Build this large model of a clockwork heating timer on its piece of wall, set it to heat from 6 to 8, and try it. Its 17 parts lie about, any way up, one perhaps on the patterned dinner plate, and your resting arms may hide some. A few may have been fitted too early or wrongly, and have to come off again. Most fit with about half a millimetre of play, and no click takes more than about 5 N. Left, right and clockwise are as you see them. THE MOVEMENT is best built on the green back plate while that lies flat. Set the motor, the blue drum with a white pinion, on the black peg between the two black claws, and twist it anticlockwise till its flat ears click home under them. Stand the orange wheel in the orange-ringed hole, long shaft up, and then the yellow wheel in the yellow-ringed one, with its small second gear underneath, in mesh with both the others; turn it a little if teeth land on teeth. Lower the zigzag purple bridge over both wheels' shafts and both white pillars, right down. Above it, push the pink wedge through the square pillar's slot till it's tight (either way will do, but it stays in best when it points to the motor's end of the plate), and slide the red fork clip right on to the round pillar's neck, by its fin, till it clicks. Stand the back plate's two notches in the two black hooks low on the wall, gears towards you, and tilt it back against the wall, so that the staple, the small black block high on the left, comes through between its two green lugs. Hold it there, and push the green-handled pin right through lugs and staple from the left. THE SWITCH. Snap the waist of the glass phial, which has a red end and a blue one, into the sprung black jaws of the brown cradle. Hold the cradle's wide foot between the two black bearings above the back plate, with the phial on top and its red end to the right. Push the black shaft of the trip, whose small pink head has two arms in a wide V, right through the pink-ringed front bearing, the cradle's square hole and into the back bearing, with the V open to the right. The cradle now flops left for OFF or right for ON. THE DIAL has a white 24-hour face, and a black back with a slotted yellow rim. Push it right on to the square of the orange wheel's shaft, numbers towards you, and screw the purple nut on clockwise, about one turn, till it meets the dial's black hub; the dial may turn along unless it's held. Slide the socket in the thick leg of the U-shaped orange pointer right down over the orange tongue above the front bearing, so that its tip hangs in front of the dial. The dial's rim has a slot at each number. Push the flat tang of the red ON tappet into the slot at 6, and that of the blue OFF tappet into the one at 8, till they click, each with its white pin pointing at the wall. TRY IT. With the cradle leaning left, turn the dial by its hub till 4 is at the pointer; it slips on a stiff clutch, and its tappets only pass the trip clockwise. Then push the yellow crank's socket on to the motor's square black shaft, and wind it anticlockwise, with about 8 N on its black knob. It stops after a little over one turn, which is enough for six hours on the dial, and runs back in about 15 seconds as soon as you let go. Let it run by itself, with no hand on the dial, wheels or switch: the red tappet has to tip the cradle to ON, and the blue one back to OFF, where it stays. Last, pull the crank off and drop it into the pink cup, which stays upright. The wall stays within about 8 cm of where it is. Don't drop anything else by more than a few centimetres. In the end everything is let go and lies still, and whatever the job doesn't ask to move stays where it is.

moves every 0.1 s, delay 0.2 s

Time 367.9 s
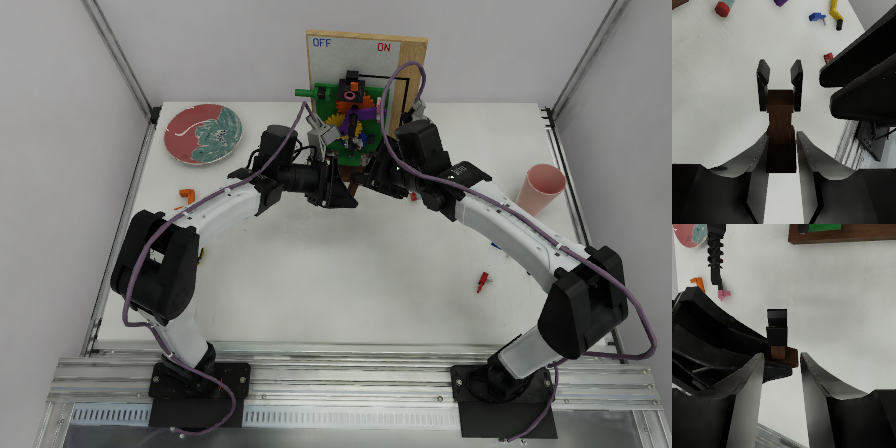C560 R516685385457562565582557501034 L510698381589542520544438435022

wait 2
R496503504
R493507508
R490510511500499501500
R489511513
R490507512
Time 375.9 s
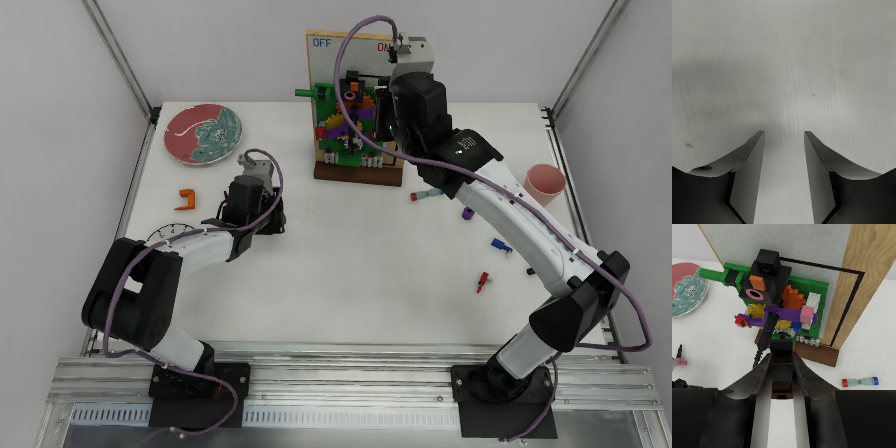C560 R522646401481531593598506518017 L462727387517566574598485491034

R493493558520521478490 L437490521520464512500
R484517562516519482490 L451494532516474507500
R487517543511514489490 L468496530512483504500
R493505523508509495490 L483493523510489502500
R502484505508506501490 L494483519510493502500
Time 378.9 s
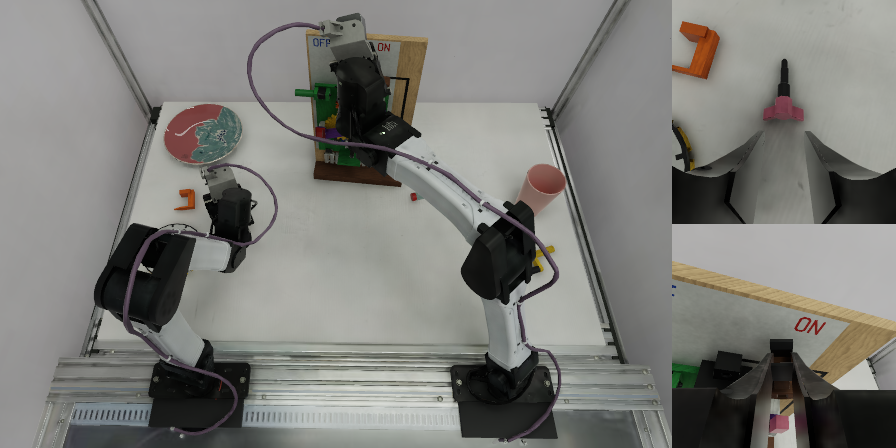C560 R519644426514503599594467488017 L436728395467545583593501537034

L498504506502501501500
L495507512503501501500
L494510515505501502500
L493509516505502502500
L493502515506501502500
L494497514506501501500
L495496514505501501500
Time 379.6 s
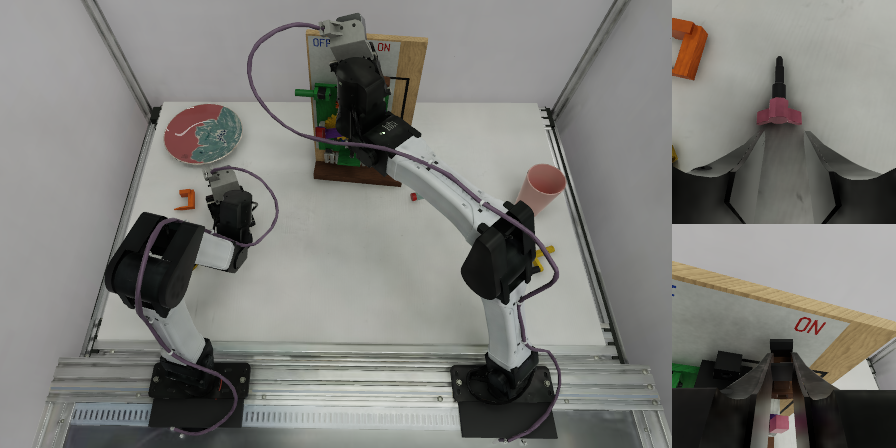C560 R519644426514503599594467488017 L436733398468545584594502535034

L494498514504500501500
L493500514503500502500
L493500514503500502500
L494499511503500502500
L495498508
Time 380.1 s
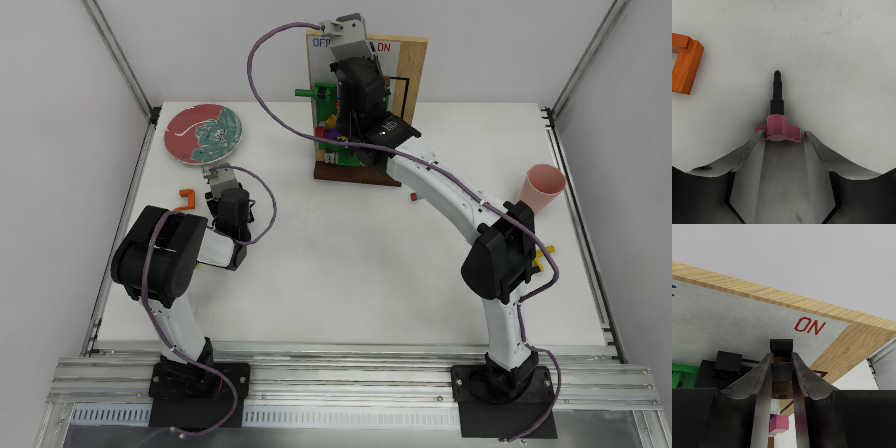C560 R519644426514503599594467488017 L435733401469542585594501534034

L495498506
L496498505
L496499504
L495499504
L496499503
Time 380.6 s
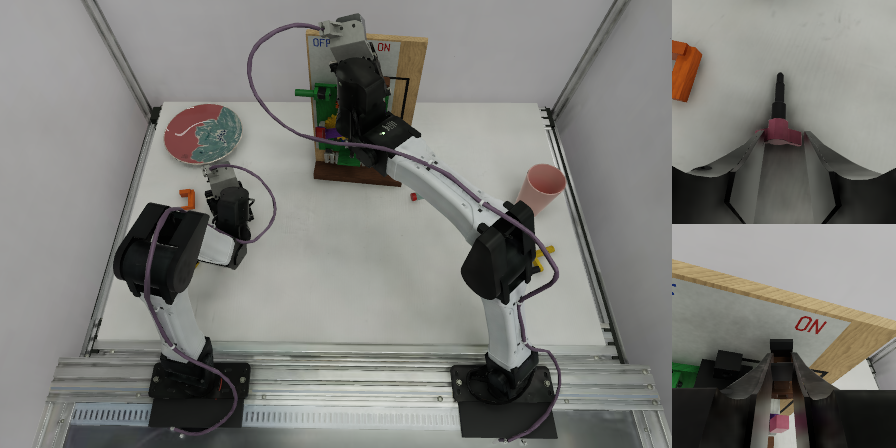C560 R519644426514504599594467488017 L435733402469541586594500534034

L497499502
L499498502
L500498501
hold
hold
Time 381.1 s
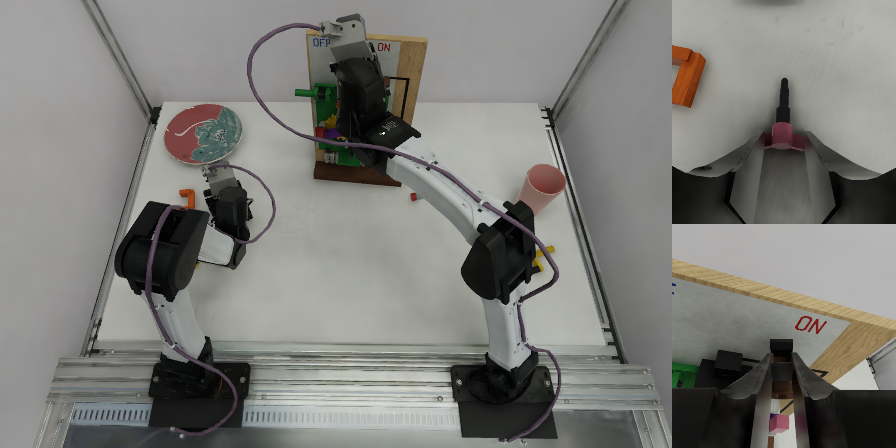C560 R519644426514504599594467488017 L434733403468540586594501534034

hold
L500501500499500500466
L500501500499500500466
L500501500499500500478
L499505496498500500485
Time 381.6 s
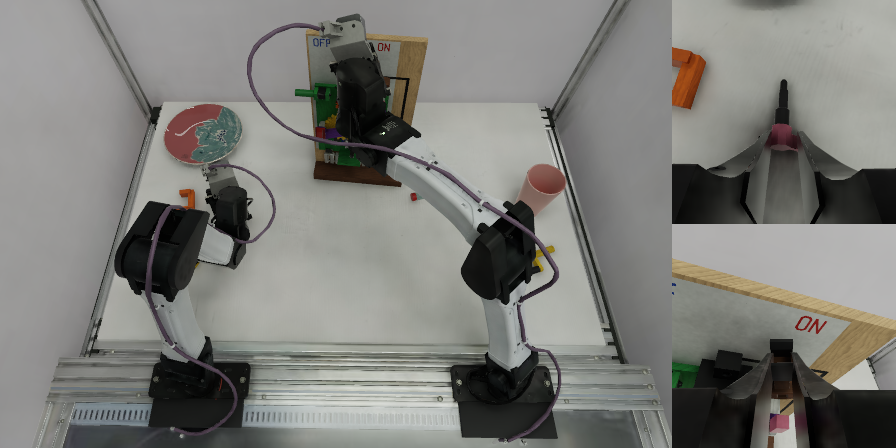C560 R519644426514504599594467488017 L434732404468539587594501534019

L499504496498500500485
L499504497498500500485
L500503497
L500503497
L500502497
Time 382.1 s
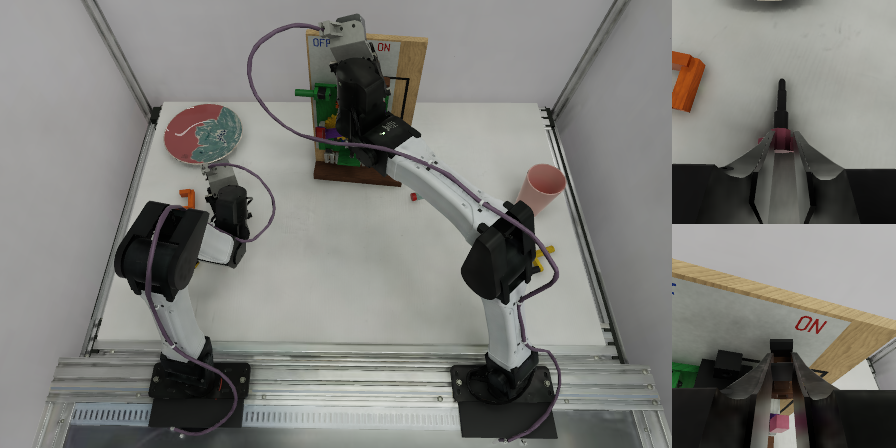C560 R519644426514504599594467488017 L434732404468539586594501534016

L500502497
L500502497
L500502497
L500502498
L500502497
L500502498
L500502498
L500502498
L500502498
L500502498
L500502498
L500502498
L500502498
L500502499
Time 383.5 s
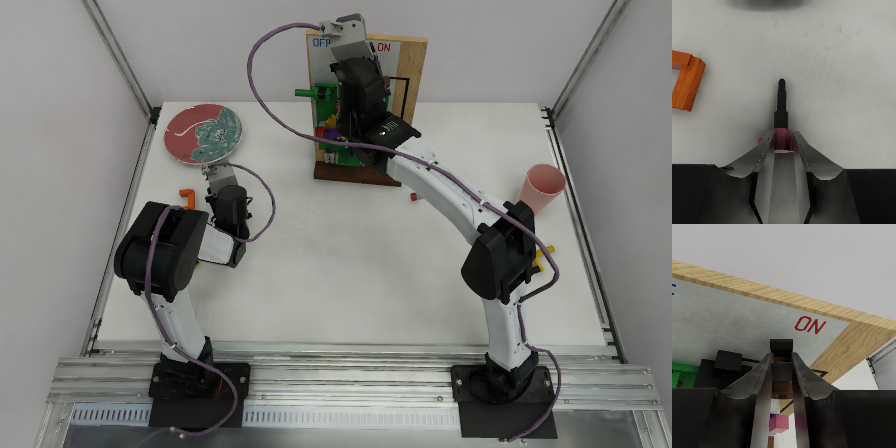C560 R519644425514503599594467488017 L434732404468539586594501534016

L500502499
L500502499
L500502499
L500502499
L500502499
L500502499
L500502499
L500502499
L500489500500500499490
L501476500
L513462512508502487490
L525448528517503475490
L539431545528506461490
L547418555534507451490
L552404554536510446490
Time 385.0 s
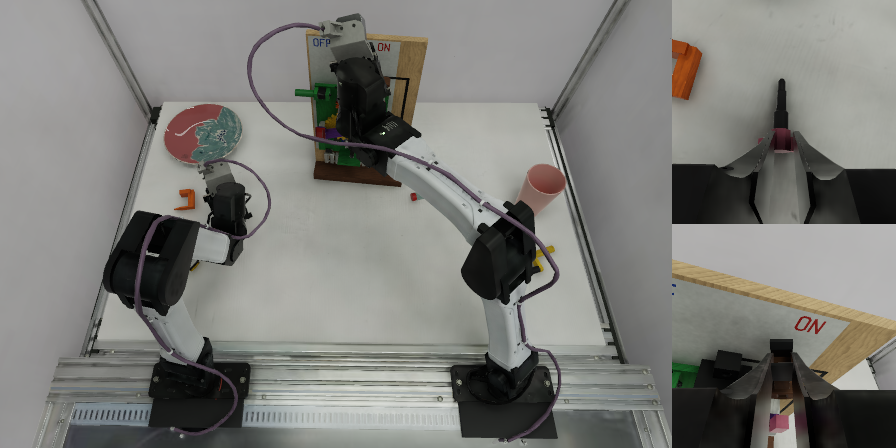C560 R519644425514503599594467488017 L436729402474544586594492533016

L554392551537513443490
L554380544537516443490
L552372536536518443490
L548368524534521445490
L546365515532524446490
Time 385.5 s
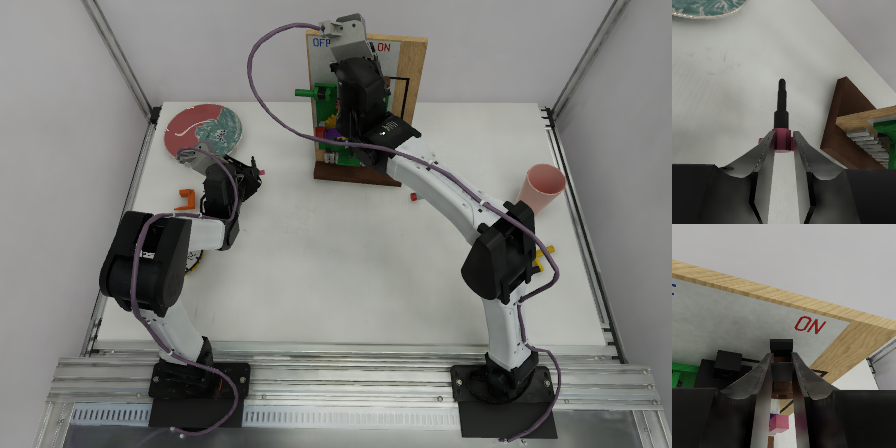C560 R519644425514503599594467488017 L452712415502532595572434521016

L541364503529527449490
L537363494528529451490
L533367482525532455490
L530371473523534458490
L525377464520536462490
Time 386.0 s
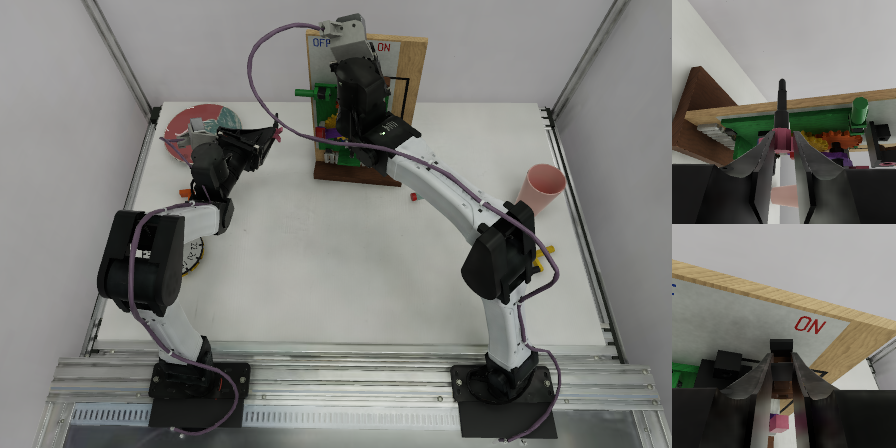C560 R519644425514503599594467488017 L466684420533505594520402498016

L522381457518537466490
L514404463517528476490
L508426470517519485490
L503445477517510493490
L500453482517505496490
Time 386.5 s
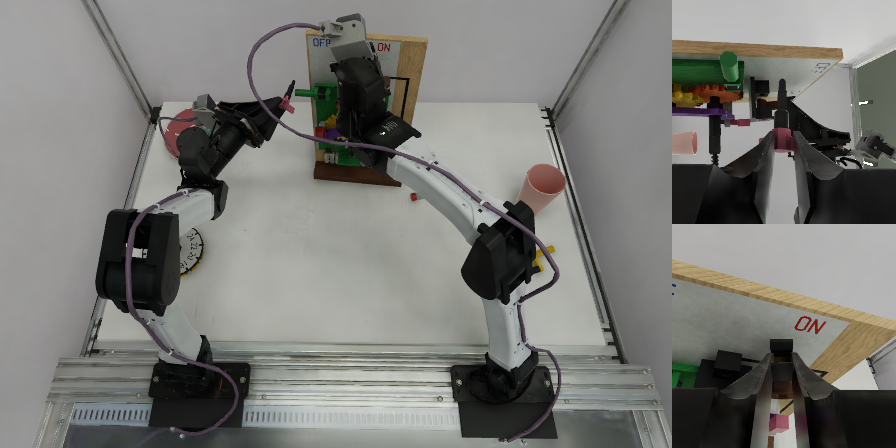C560 R519644425514503599594467488017 L474657414560480577473404496016

L498455485518502498490
L498456486518501498490
L497459488518500499490
L498466489515500499490
L499477491511499500490
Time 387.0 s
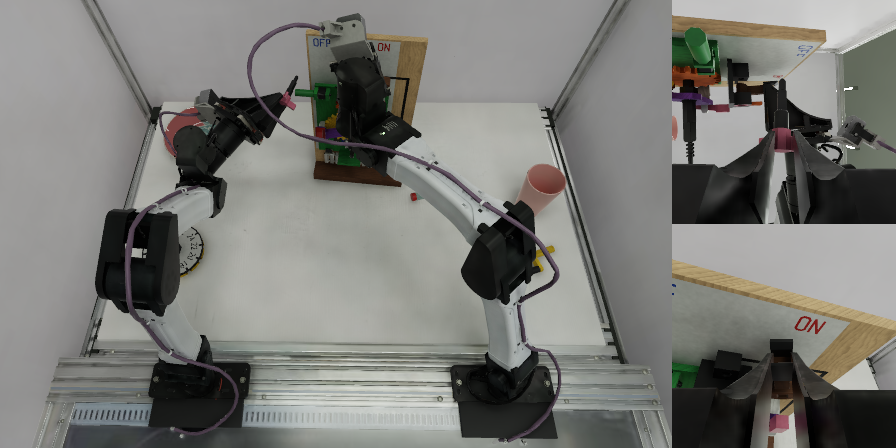C560 R519644425514503599594467488017 L475653412563476574470405494016

L499489495506499500490
hold
L500504501
L501506503
L501507503
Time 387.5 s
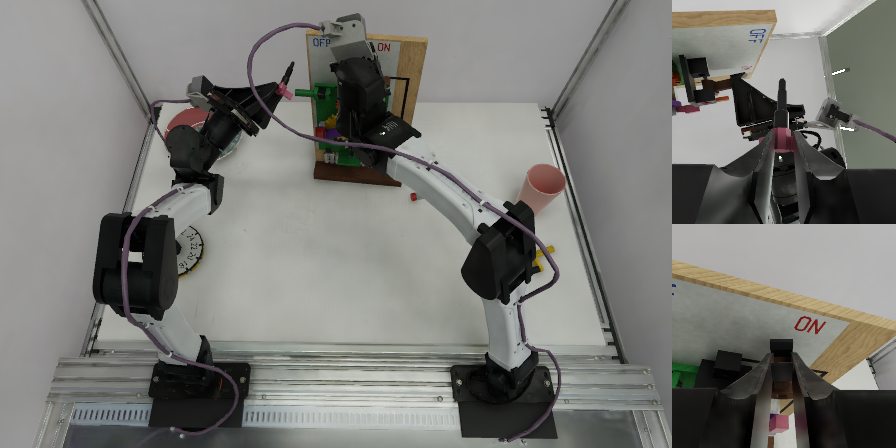C560 R519644425514503599594467488017 L474644409563466570469407482016

L501507503
L501506503
L500506502
L500506502
L500506502
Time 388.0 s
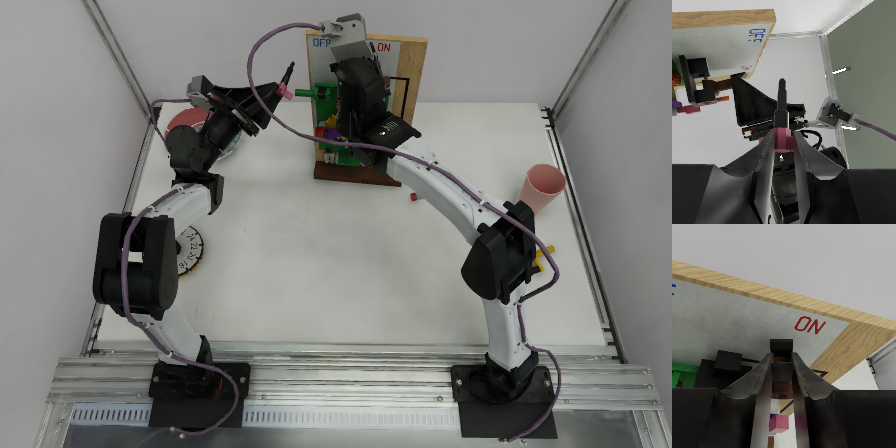C560 R519644425514503599594467488017 L474644409563466570469407482016

L500506502
L500506502
L500506502
L500505502
L500505502
L500505502
L500504502
L500502501
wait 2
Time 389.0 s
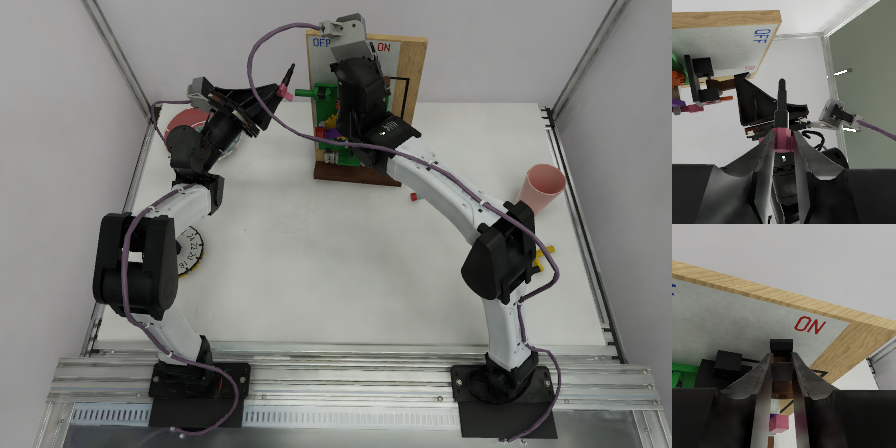C560 R519644425514503599594467488017 L474645409563467570469406483016

R496501501
R493502501
R490502501499500500490
R487503501
R484504502498499499490
R481512502497499498490
R482520504495499497490
R485524505495500496490
R488523505495501497490
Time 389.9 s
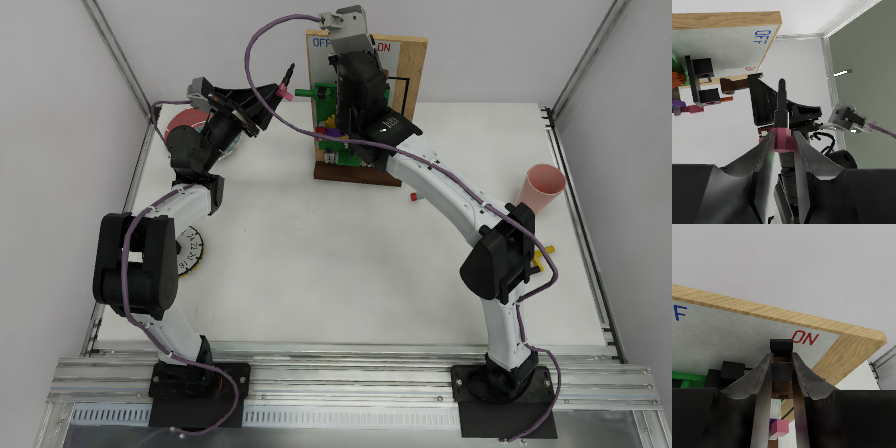C560 R518639425513501599595470488017 L474645409563467571469406483016

R490520504496501497490
R490517503496501498490
R491516503496501498490
R491516503496500498490
R495513502497500498490
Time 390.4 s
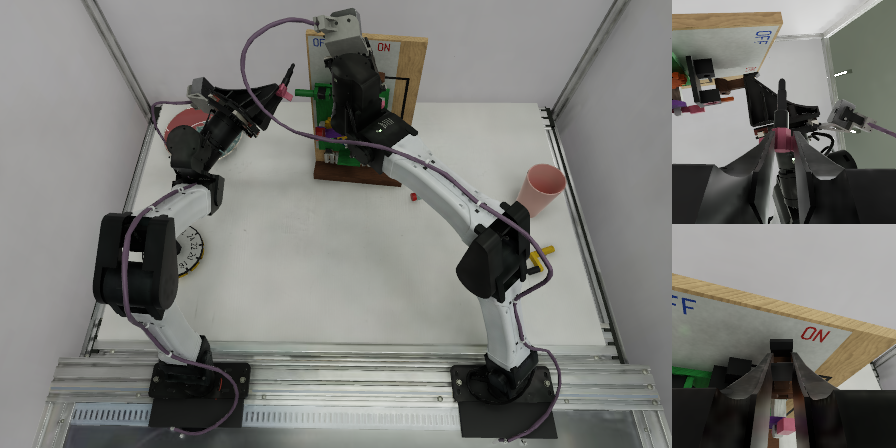C560 R516642425513503599594468489017 L474645409563467571469406483016

R499507501
hold
R502497499
R501497499
R501497500
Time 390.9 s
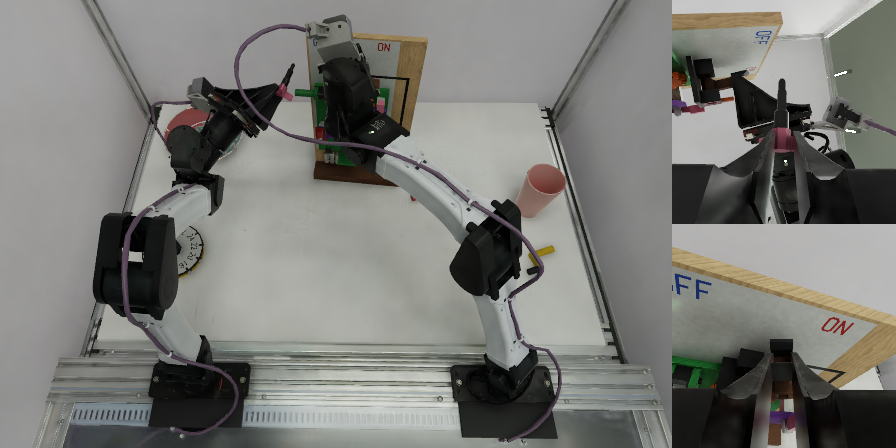C560 R514646426513506599593466490017 L474645409563467571469406483016

R501497500
R501497500
R501497500
R501498500
R501498500
R501498500
R501498500
R501498500
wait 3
R499500497
R498500494
R495500495
R492498495
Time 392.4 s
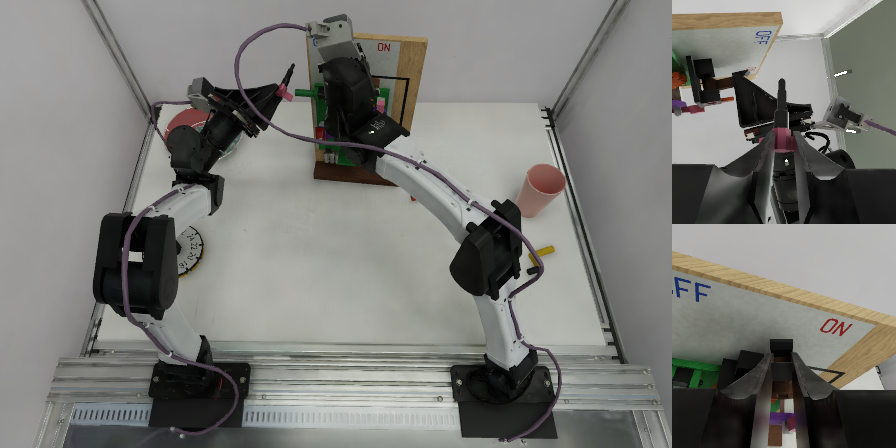C560 R514646426513505599594466489017 L474645409563467571469406483016

R492497495
R491497497
R490497499
R490498500
R487504501
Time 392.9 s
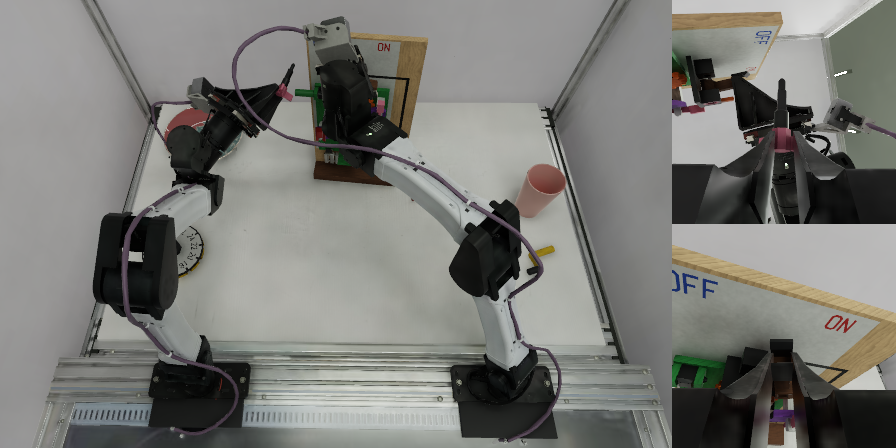C560 R513645425513504599594467489017 L474645409563467571469406483016

R485512503497500497490
R485514503496500497490
R485514503496500497490
R486514503496500497490
R488512502497500497490
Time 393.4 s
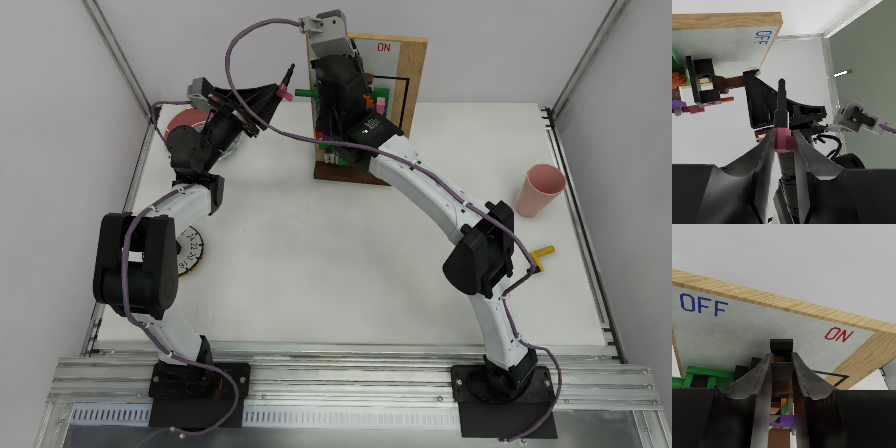C560 R510642425513502599594469488017 L474645409563467571469406483016

R487512503497500498490
R486513503497500498490
R487512503497500498490
R489513502498499498490
R492513502497499498490
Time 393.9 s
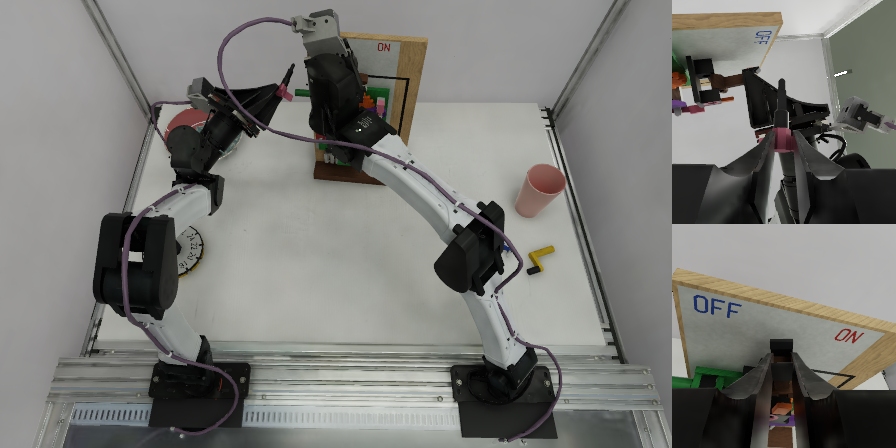C560 R507642426514503599594469488017 L474645409563467571469406483016

R493512502497499498490
R493512502497499498490
R493512502497499497490
R494511502498499497490
R495509501
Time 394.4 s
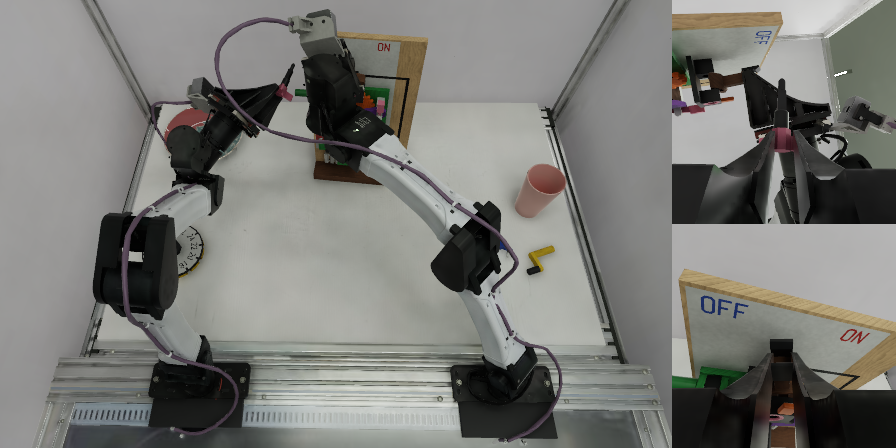C560 R507643426514503599594469488017 L474645409563467571469406483016

R497505501
R499502500
hold
hold
hold
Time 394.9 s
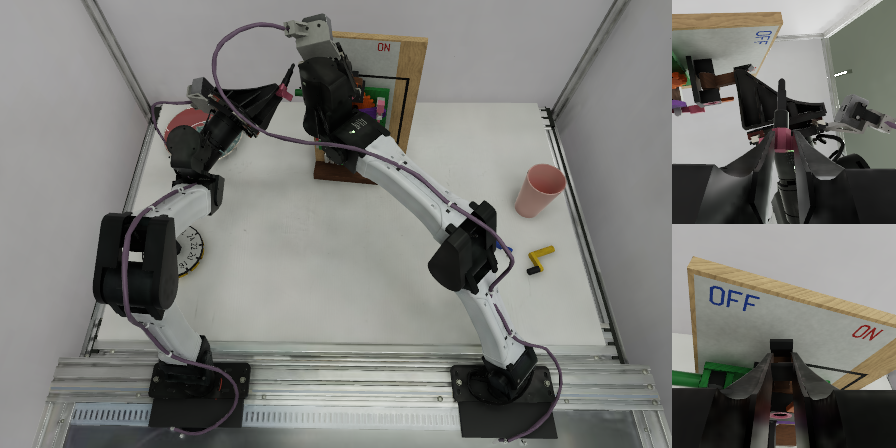C560 R505645426513505599594467489017 L474645409563467571469406483016

R500502500
R500504500
R500505500
R501503500
R502503500
R502503500
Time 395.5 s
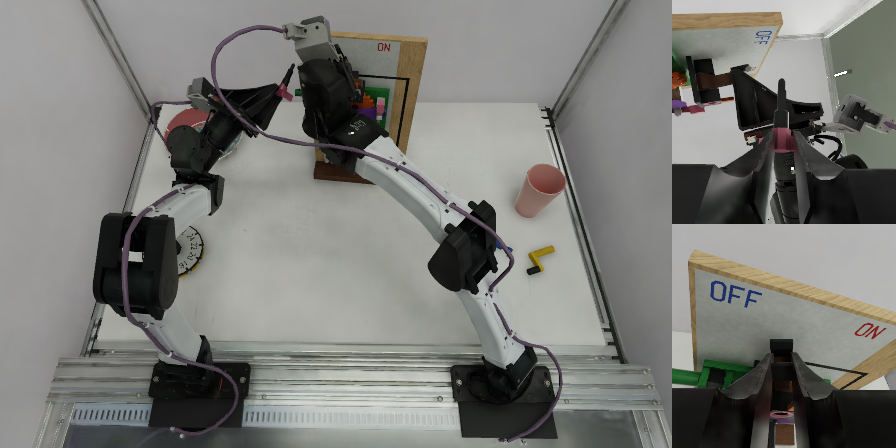C560 R505646426514505599593466489017 L474645409563467571469406483016

R502503500
R502503500
R502503500
R502503500
R501503500
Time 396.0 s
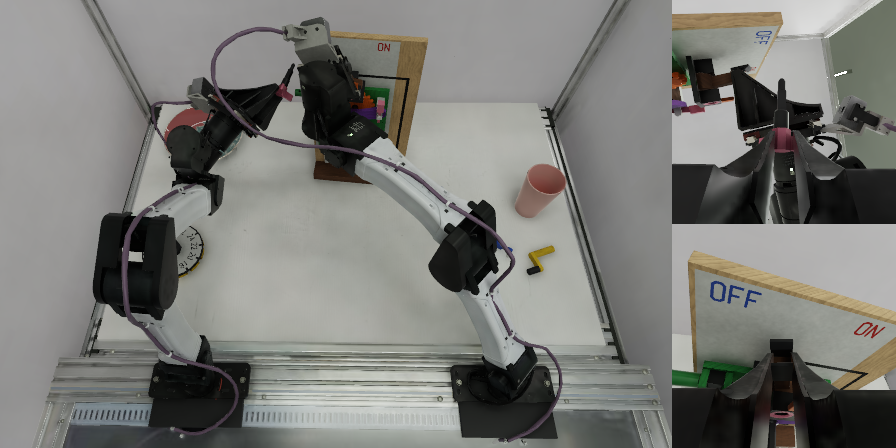C560 R505646426514503599593466488017 L474645409563467571469406483016

R501503500
R501503500
R501503500
R500503500
R500503500
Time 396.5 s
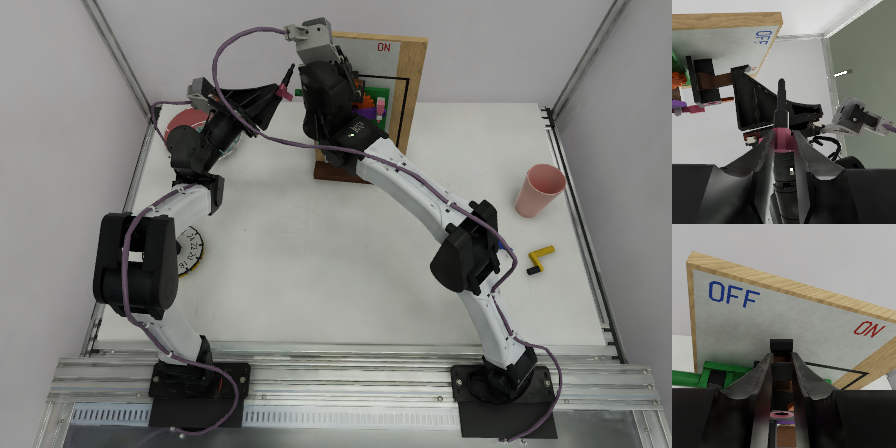C560 R506646426514503599594468488017 L474645409563467571469406483016

R500503500
R501503500
R501502500
R501502500
R501502500
R501502500
R501502500
R501502500499501499516
R500502500499501499516
R501502500499501499515
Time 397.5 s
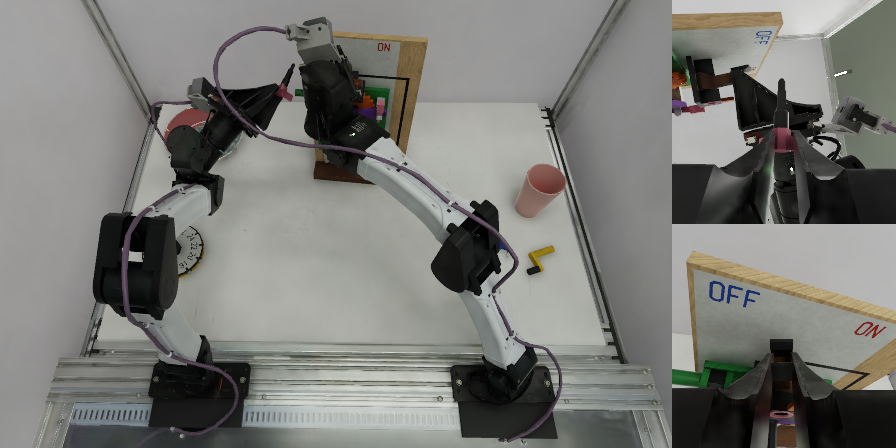C560 R506646426513504599594468489018 L474645409563467571469406483016

R500494501503501503500
R499489502505501505500
R499489502505501505500
R499489502505501505500
R498490502505500504500
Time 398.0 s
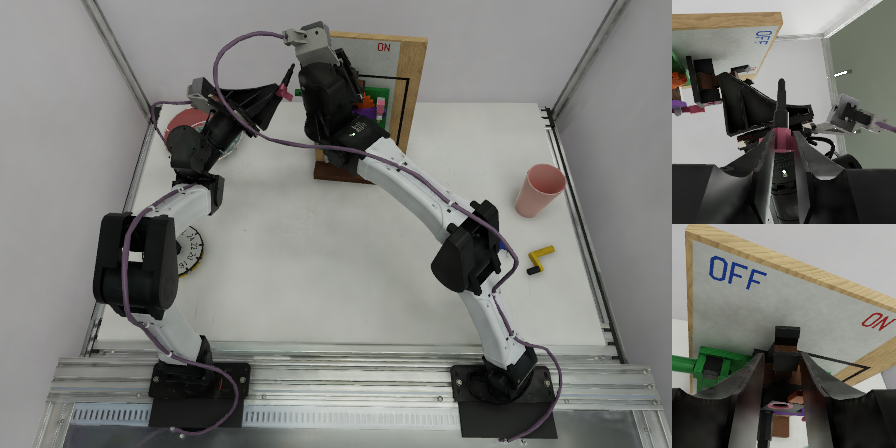C560 R506650426513509599592462491032 L474645409563467571469406483016

R499491502504500504500
R499494501502500502500
R500498501
hold
hold
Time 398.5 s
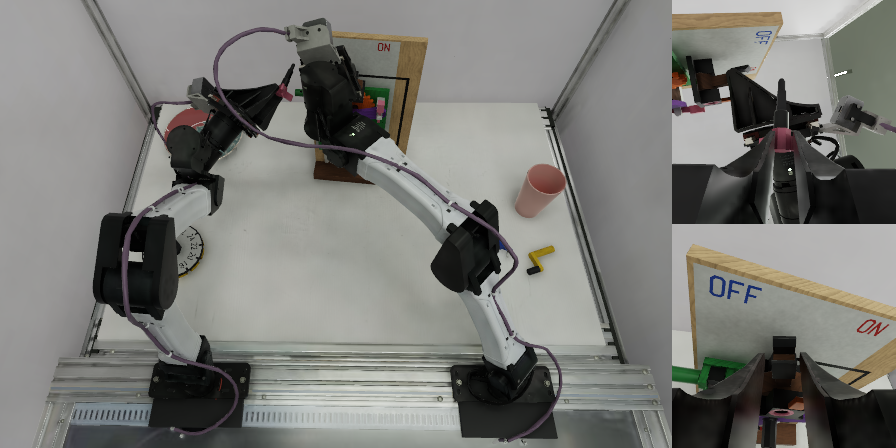C560 R505647426513505599594467489032 L474645409563467571469406483016

hold
hold
hold
hold
R500502499
hold
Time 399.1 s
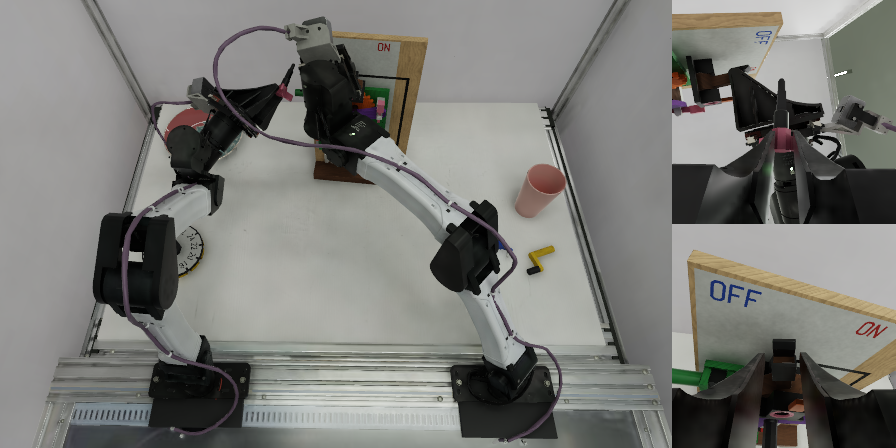C560 R505647426513505599594467489032 L474645409563467571469406483016

hold
hold
hold
hold
hold
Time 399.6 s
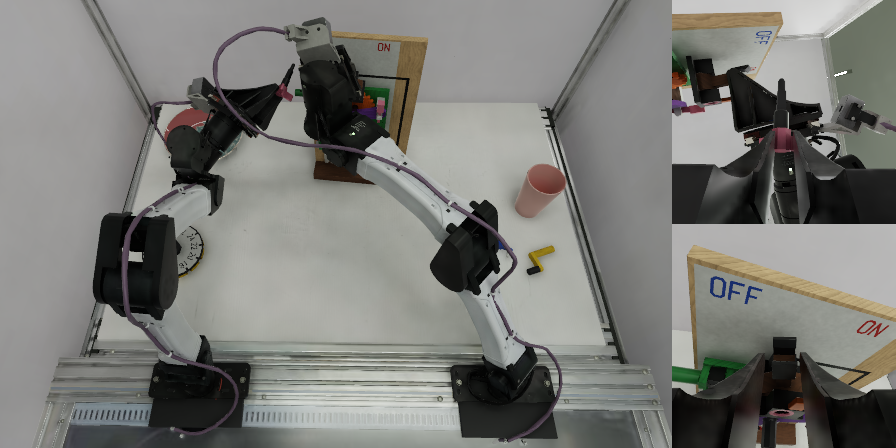C560 R505647426513505599594466490032 L474645409563467571469406483016

R498499487
R496499474
R503492461498500502507
R510476450498501506507
R526466443494502508506
R543458443492504511500
R558469452488507514500 L522490487
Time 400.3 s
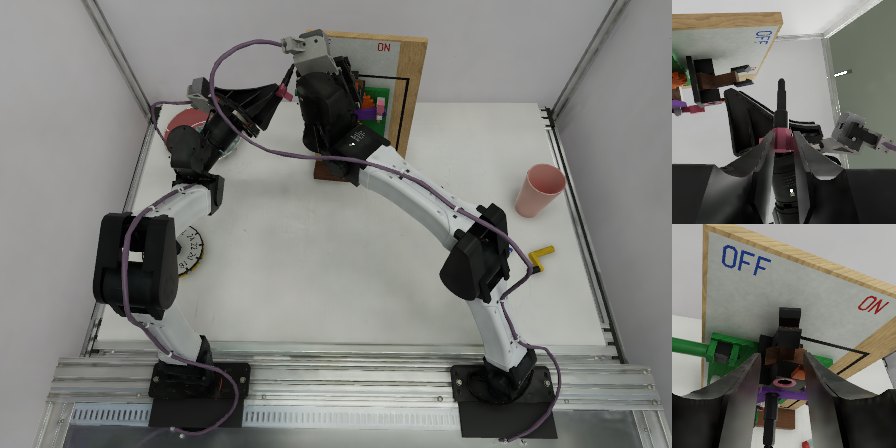C560 R504648418511509599594466493039 L474645409563467571469406483016

R565486462485509515500 L544480474500500499490
R562520482480511517500 L558479464498499499490
R560549500476513518500 L561475457498497499490
R558570506473516522500 L545495476491490498490
R555578503471518525500 L532520500483483497490
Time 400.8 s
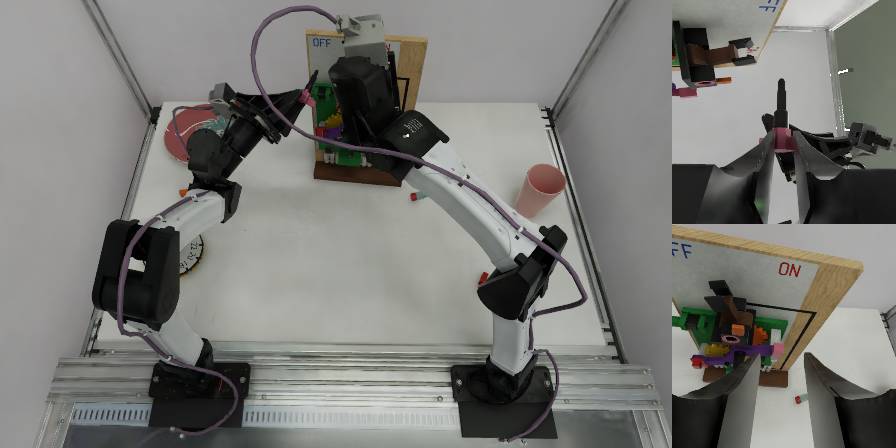C560 R522640405515524596598482489040 L488643402565468569468406487016

R552581493470522528500 L523555521474477499490
R552579485470526530500 L518578530469473500490
R551576476470531530500 L509564526476478501490
R551574469469535530500 L500541519485485501490
R545569466470539529500 L493513511494491500490
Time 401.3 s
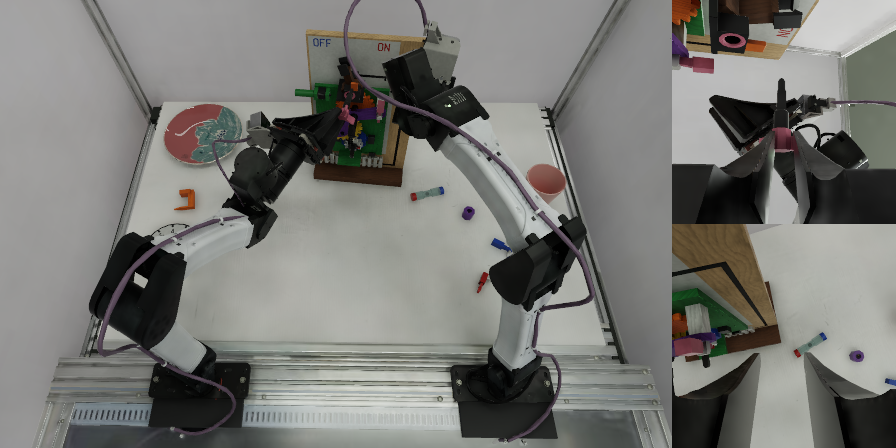C560 R546664408526559577593505464040 L504653399552482583467405500016

R539567466470542527500 L493497504499495498490
R525569481473539523500 L496495501500497498490
R514572494475536519500 L497495500
R503575511479532515500 L498495500
R497573522483529512500 L500496499
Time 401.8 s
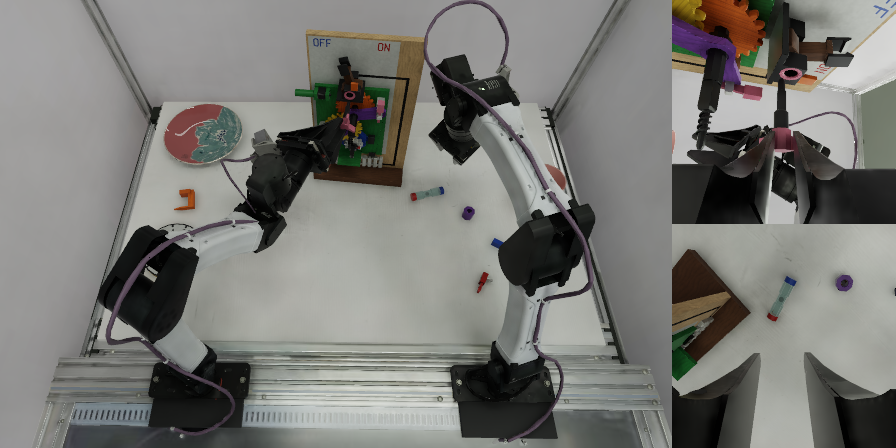C560 R563687402529587539562514423040 L503661403543491590469405506016

R498571522487526509500 L500496498
R501569518489523507500 L500496498
R507560508492517505500 L500496498
R510549506496511503500 L500496498
R509529503499506501500 L500496498
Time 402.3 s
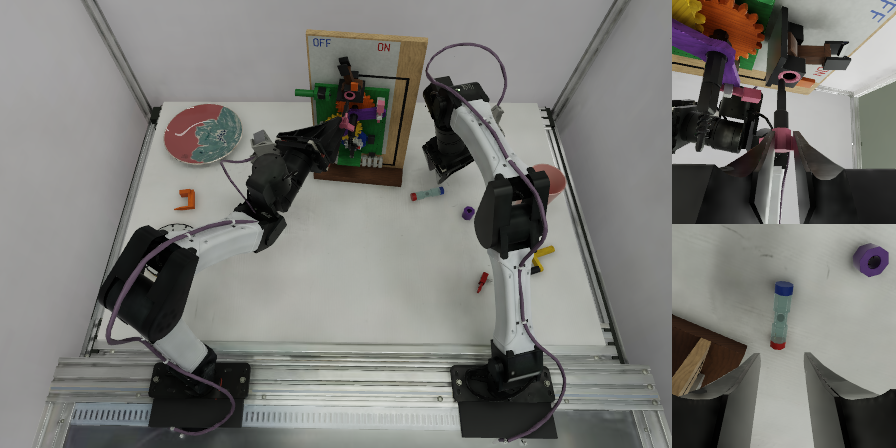C560 R563720410525596509531501405040 L503661403542491590468405506016

R507516500500503500500 L500496498
R504508498 L500497498
R504507495
R504505493497501499500
R504504493497501499500
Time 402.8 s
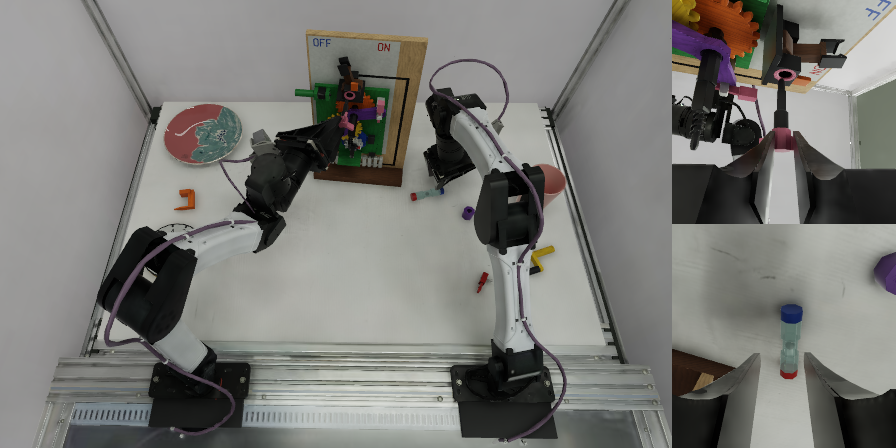C560 R564726413524597510526503404040 L502660403542491590467406505016

R504503493497501499500
R504503493
R503501495
R502499498
R501497499
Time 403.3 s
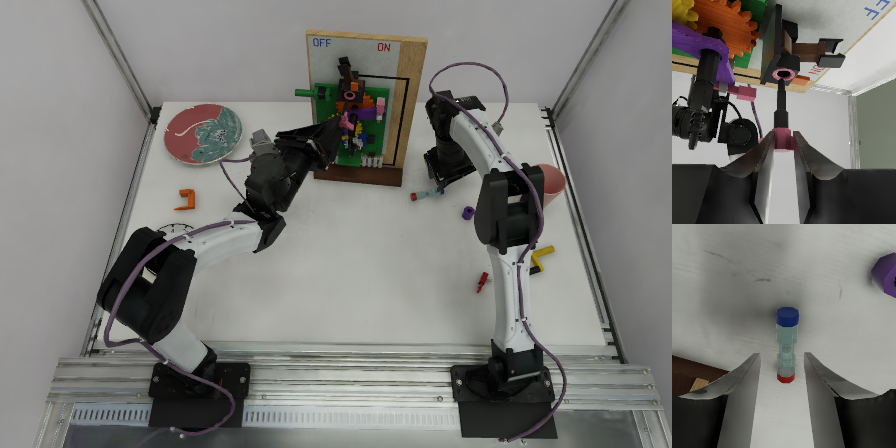C560 R565727412524597508526502403040 L502660403542490590467406505016

R501497499
R501497500
R501497500
R500497500
R500497501
R500497501
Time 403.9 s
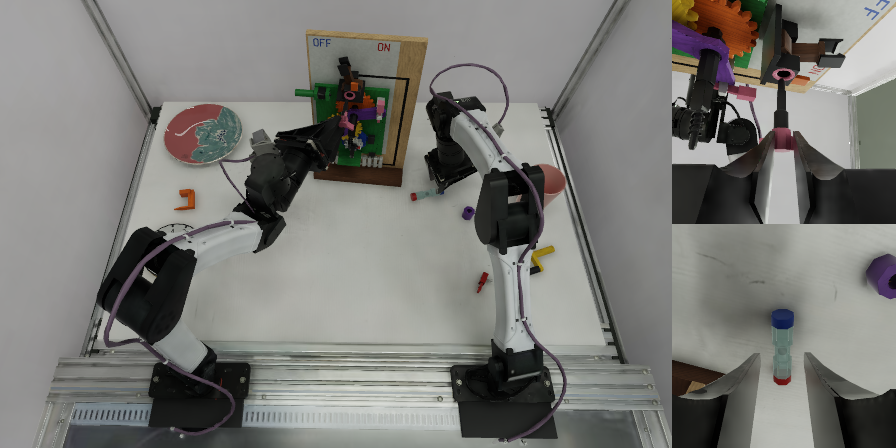C560 R565728411525597507525501403040 L502660403542490590467406505016

R500497502
R500497502
R500497502
R500497502
R500498502
R500498502
R500498502
R500498502
R500498502 L502499502500501501490
L503498502
L505497504499502502490
L506494504
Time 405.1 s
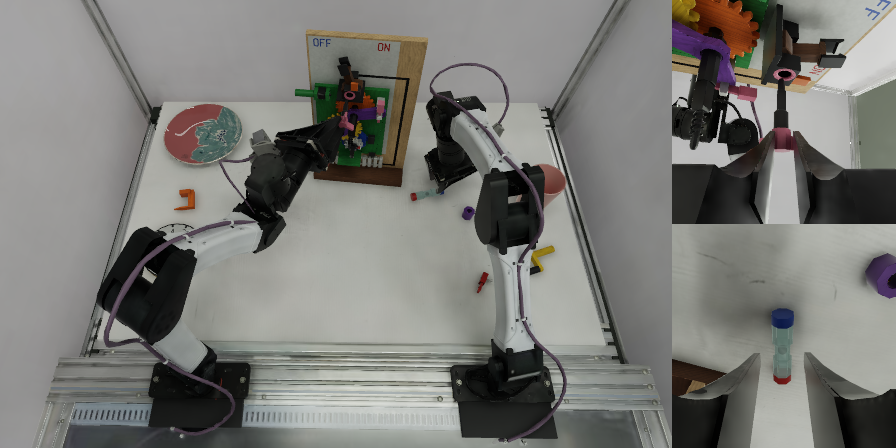C560 R565727411525597507525501403040 L502661403542491590468406506016

L505492504
L505489503
L504488502503502500490
L504488502503502500490
L504488502503502500490
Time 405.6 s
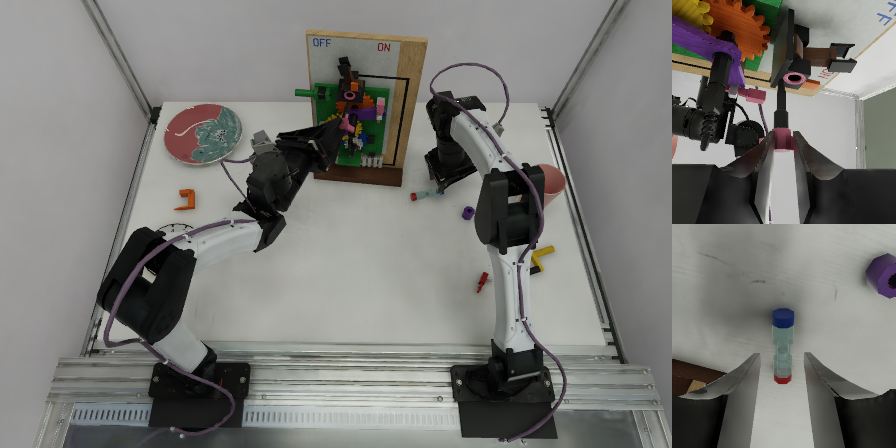C560 R565727411525597507525501403040 L503662403542495590470405509016

L504488502503502500490
L503489502503502500490
L502495502
hold
L500503501
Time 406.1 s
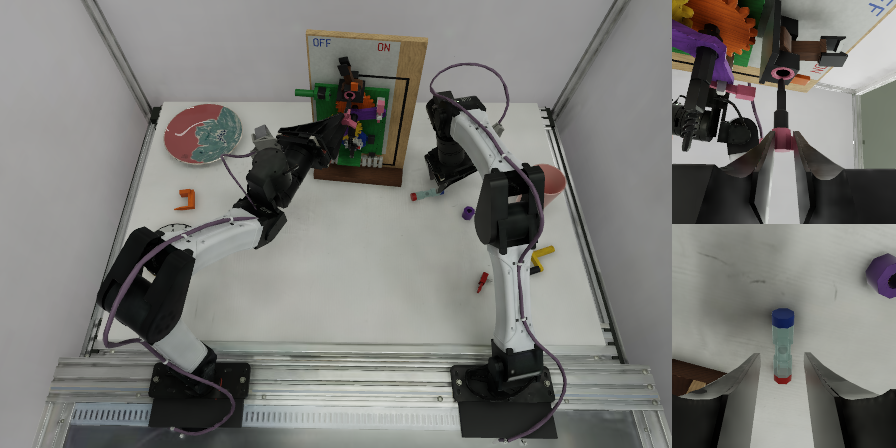C560 R565727411525597507525501403040 L504658403544492589469405506016

L500503502
L500503502
L500503502
L500502501
hold
